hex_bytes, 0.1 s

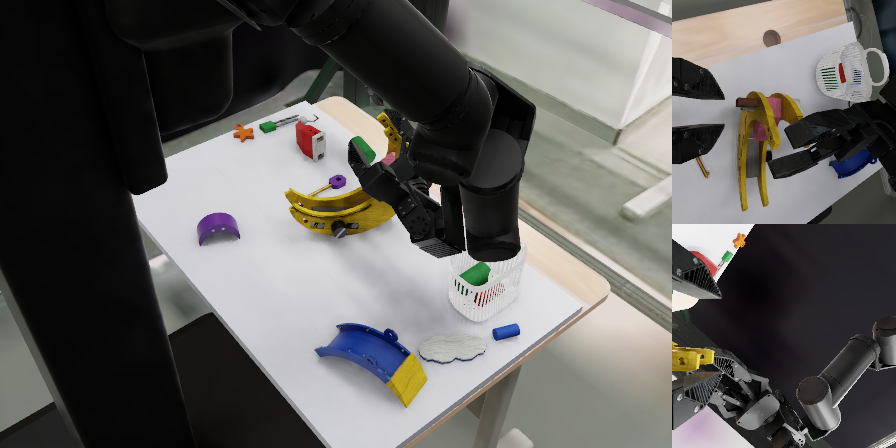R 66 685 988, -37 -13 92, 71 -68 19, 77. L 96 690 1080, 2 86 -51, -96 -12 -24, 28. Camera 898, 0 68 73, 100 0 0

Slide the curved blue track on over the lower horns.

8037F7805800800800479800800800800800800BB7
